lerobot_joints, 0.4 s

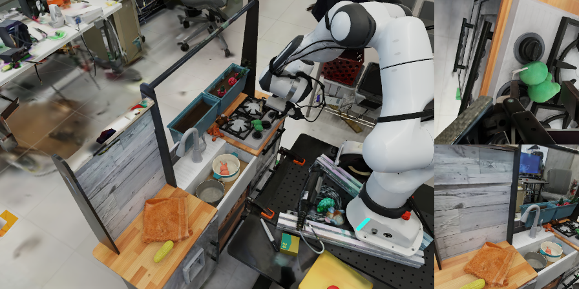R joints -43 46 13 -117 38 171 -1, 517 -297 224, 29 11 -95, 90 31 31, 46. Camera 88 700 1267, 38 -54 -75, -82 -57 0
{"j1.pos": -42.8, "j2.pos": 46.2, "j3.pos": 12.7, "j4.pos": -116.6, "j5.pos": 38.0, "j6.pos": 171.5, "j7.pos": -1.4, "grip.pos": 51}

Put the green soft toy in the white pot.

{"j1.pos": -43.0, "j2.pos": 47.8, "j3.pos": 12.9, "j4.pos": -114.6, "j5.pos": 38.3, "j6.pos": 172.1, "j7.pos": -1.5, "grip.pos": 52}
